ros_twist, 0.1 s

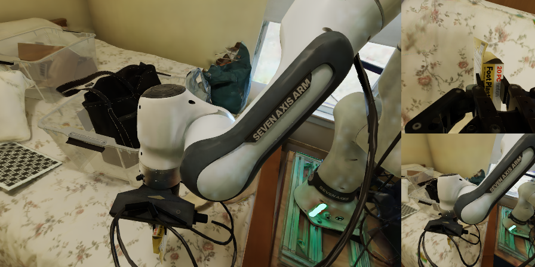R 402 366 197, -5 19 -98, 94 34 2, 22. Camera 254 536 689, 28 -71 -65, -90 -43 8

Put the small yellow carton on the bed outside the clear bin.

twist: {linear: {x: 0.002, y: -0.002, z: -0.087}, angular: {x: 0.00, y: 0.00, z: 0.00}}
gripper: {position: 0.022}
